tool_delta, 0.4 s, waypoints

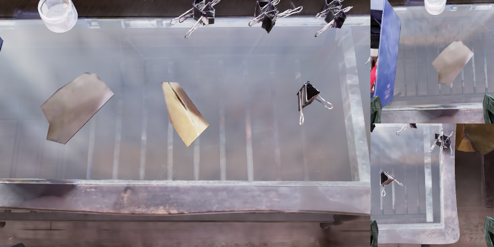R 346 572 271, -2 90 44, 100 3 -1, 98. L -336 555 291, 2 88 47, 100 -1 -3, 91. Camera 864, -4 94 33, 100 4 0

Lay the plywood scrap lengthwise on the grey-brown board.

R461441581514531481500 L465627588508477470499
